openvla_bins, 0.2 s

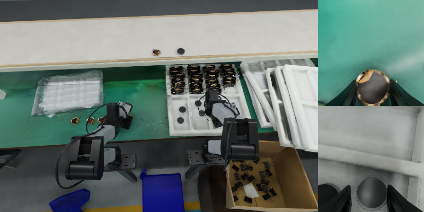R 342 77 957, 54 30 78, 22 85 -47, 45. L -177 66 996, 22 -15 96, 94 30 -17, 41. Camera 918, 0 -48 -88

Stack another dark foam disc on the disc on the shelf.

128 128 128 129 128 128 106 128 120 111 127 128 129 94
